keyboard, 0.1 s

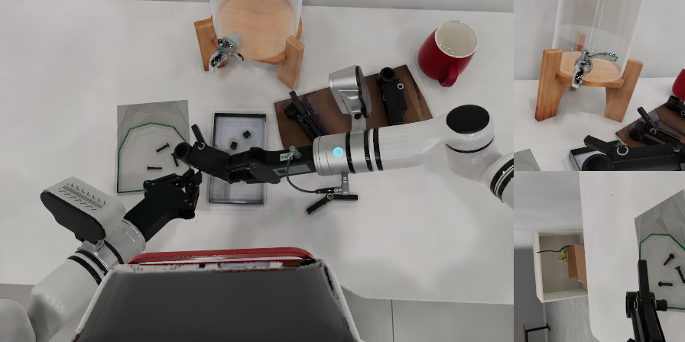R -40 654 199, -92 40 -2, 40 91 -10, 30. L -99 669 193, 52 49 70, 85 -23 -47, 7. Camera 796, 0 96 29, 100 0 0

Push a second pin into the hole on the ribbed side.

R> x30 L> x7
